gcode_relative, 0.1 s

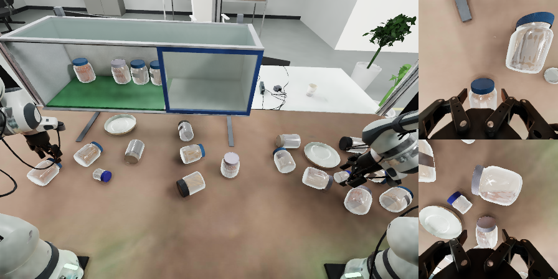R 367 -561 112, 16 29 -94, -91 41 -3, 88. L 435 764 76, -12 4 -99, -27 -96 0, 87. Camera -144 34 822, 71 -1 -71, 2 -100 3

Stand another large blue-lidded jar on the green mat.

T2 G91 G1 X-0.8 Y0.1 Z-4.1 A0.0 B0.0 C0.0 S87.4
